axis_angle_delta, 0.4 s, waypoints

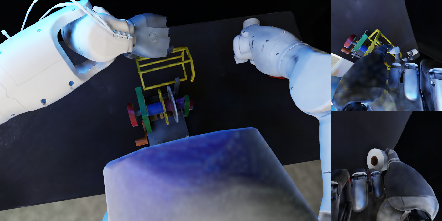R 621 -348 30, 52 15 -84, 22 93 31, 60, tips -55 -60 203, -53 -135 203, -26 -75 100, -5 -78 94, 13 -85 83. L 488 27 277, 47 -3 -88, 15 -98 12, 18, tips -41 82 194, -42 110 195, -25 76 99, -4 78 94, 15 84 84. Camera 175 37 814, 25 -3 -97, -13 -99 0

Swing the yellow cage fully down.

right gripper: 1.6; thumb: 0.0 0.0 0.0; index: 0.0 0.0 0.0
left position: -7.3 -0.9 0.7; rotation: -0.14 0.99 0.00 6.0; gripper: 1.1; index: 0.0 0.0 0.0
